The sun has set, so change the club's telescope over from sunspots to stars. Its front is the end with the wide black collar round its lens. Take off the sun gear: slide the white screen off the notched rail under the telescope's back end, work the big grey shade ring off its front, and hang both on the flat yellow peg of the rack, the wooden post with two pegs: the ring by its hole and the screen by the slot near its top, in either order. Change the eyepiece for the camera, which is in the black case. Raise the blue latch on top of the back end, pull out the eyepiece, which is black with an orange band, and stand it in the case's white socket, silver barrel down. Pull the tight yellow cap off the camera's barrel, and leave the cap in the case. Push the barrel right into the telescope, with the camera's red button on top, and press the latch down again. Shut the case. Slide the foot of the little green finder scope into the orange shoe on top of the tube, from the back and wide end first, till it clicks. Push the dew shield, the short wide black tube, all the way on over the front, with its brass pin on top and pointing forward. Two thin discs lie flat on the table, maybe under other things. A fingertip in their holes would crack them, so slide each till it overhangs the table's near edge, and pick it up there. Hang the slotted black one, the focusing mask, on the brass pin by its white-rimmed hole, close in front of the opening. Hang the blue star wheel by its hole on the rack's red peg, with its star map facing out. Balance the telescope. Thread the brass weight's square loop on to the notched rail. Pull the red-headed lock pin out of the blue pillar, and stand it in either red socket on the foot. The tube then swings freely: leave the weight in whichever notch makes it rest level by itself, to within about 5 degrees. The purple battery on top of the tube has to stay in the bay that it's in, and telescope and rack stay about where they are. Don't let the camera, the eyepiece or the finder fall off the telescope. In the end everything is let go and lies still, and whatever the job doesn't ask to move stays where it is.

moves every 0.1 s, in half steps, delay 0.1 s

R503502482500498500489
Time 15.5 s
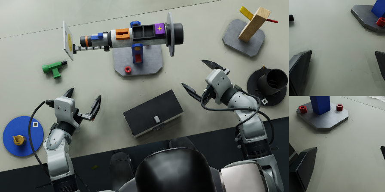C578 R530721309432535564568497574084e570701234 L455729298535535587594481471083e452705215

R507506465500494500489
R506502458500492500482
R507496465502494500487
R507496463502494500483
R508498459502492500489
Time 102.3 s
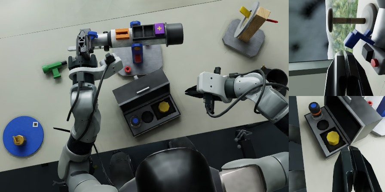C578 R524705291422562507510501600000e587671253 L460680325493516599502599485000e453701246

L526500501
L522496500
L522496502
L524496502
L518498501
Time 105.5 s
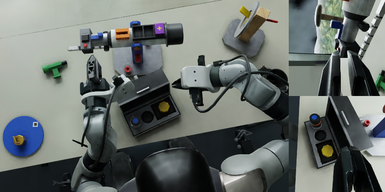C578 R511697295426567497487491599000e577671267 L462688310489523597529594481010e460708235

R417552521489478463500 L446536482510476445507
R441562520486490467500 L446538486508474445505
R475546514490500480500 L449536489510476449509
R492524509496500489500 L451538491509476453508
R504508503 L453540489508476457511
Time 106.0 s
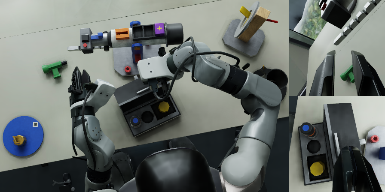C578 R497705298440578484476501597000e560672281 L452701306481528594567574491023e467711227

L455538492508476457507
R496498499 L455540492508474457509
R496498499e498500502 L468522496507482473506e521502498
L468526496507482471500
Re500502500 L478512498507488483500e506500499
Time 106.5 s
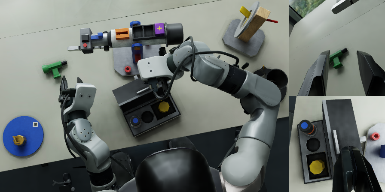C578 R497705299441579484476501597000e559672281 L445711304475533591586551505034e472712224

Re500502500 L486502497506492491500e493500495
Re500500500 L494490501506496501500e481500494
L478518498506484479500
Re502500500 L484514499508486479500e508500501
Re502500498 L486508499506490487500e498500500
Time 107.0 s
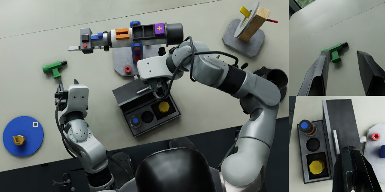C578 R497705298441579484475501597000e559672282 L443715303473535590590542511034e472712224

Re502500498 L494490501506496499500e485500495
L478518500506484479500
Re502500500 L480518498506486479500e505500505
Re502500500 L484508499505490487500e496500499
L479512504507486485500
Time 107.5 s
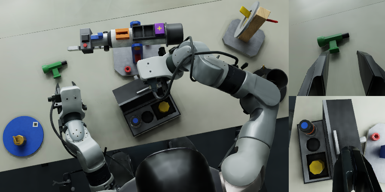C578 R497705298441579484475501597000e559672282 L440720303471538588594529519034e472712224

Re502502498 L483510505507488485500e499500506
Re502502498 L487504504506492491500e494500501
L479510504506486487500
L477524506506482477500
Re502502498 L481516505505486483500e502500511
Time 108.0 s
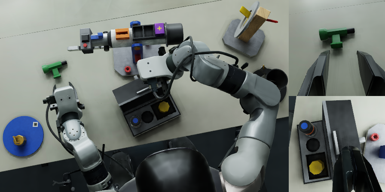C578 R497705299441579484475501597000e559672282 L437725303468540586595517527034e472712225

L481510503506486487500
L487500504505492493500
L491496504505494497500
L493486505
L497484506506498503500
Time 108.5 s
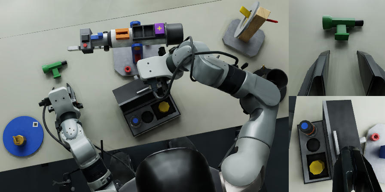C578 R497705298441579484475501597000e559672282 L435730303467543584594508533034e473712226

L497484506506498503500
L497484506506498503500
L499488504
L499490504
L500492502
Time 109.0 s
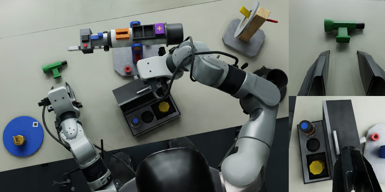C578 R497705298441579484475501597000e559672282 L434728304465541584593508535034e473712226

hold
hold
hold
hold
R494510499
R487518495
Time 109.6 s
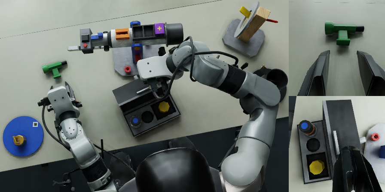C578 R497705298441579484475501597000e559672282 L434727304465540585593508535034e473712226

R483524495
R484528497
R492522501
R498512502
R512500480499510504500
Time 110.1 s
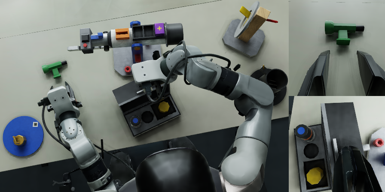C578 R494709297440579484475501597000e558676281 L434728304465541585593508535034e473712226

R519490461499518508500
R527488442496524511500
R527492434494526513500
R527502432493530517500
R529512430493532517500
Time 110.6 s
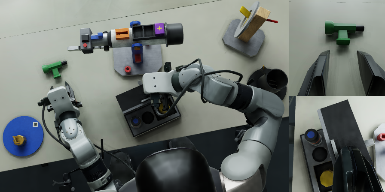C578 R498707289429570499495497600000e566683272 L434728304465541585593508535034e473712226

R531524434495532517500
R530534438495532517500
R528542450499532518500
R523544464503534517500e553508378
R512520490512522512500e538490426
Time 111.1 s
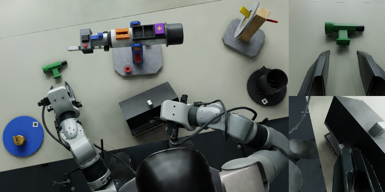C578 R504715275421559514521505598000e574694251 L434728304465541584593508535034e473712226

R501516486510514512500
R497520481506510511500
R500530476502510509500
R500526480501508506500
R499522484501506506500
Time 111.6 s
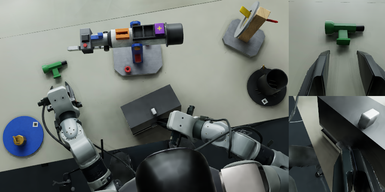C578 R506720273419553526531501595000e579692238 L434728304465541584593508535034e473712226

R497520485501506504500
R496518487499506504500
R495516485499504504500e504494491
R495516483497504506500e504494491
R495516483497502506500
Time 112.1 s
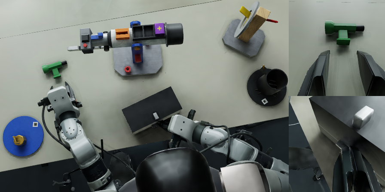C578 R506723273420551531536500593000e580692234 L434728304465541584593508535034e473712226

R495514481495502503500
R497512481494500499500
R500514480492498499500
R500514480492498499500
R500512480492498499500
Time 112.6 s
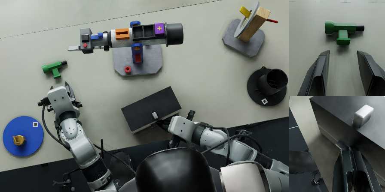C578 R505723273419547533538499593000e580692234 L434728304465541584593508535034e473712226

R501512484493498497500
R501510486494498497500
R501510486494498497500
R500510488494498497500
R502510488494498497500
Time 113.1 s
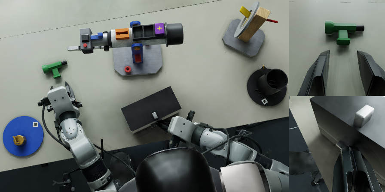C578 R505723273419547534538499592000e580691234 L434728304465541584593508535034e473712226

R502510488494498497500
R502508488494498499500e512484521
R502508488494498499500e522470547
R502510488492500499500e523460563
R500510490492502499500e516460566
